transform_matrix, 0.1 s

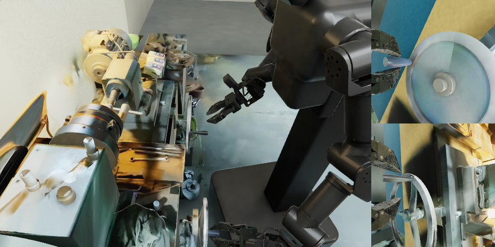R 236 -167 12, 74 -12 -66, -24 -97 -9, 53. L 324 292 -158, 76 -48 -43, -18 -80 57, 24. Camera 516 666 790, -15 -71 -68, -98 19 2
right matrix: 0.630 -0.237 0.740 0.236 -0.222 -0.968 -0.121 -0.167 0.744 -0.088 -0.662 0.012; gripper: 0.053
left matrix: 0.619 -0.183 0.764 0.324 0.359 -0.799 -0.483 0.292 0.698 0.573 -0.429 -0.158; gripper: 0.024

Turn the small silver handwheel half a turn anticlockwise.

right matrix: 0.631 -0.236 0.739 0.236 -0.221 -0.968 -0.121 -0.167 0.743 -0.087 -0.663 0.012
left matrix: 0.609 -0.174 0.773 0.320 0.446 -0.731 -0.516 0.276 0.655 0.660 -0.368 -0.152; gripper: 0.013
